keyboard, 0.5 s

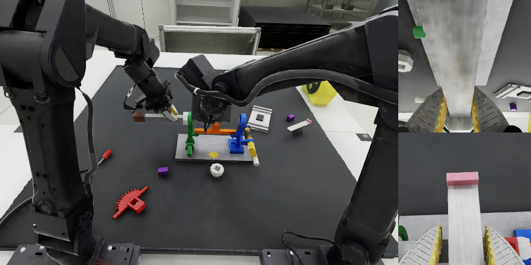R 44 370 518, 1 69 72, 100 2 -4, 28. L -61 384 518, 54 84 -1, 1 0 100, 16. Camera 522, 2 65 76, 100 -4 0

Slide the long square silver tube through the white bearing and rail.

R> x1 L> x16
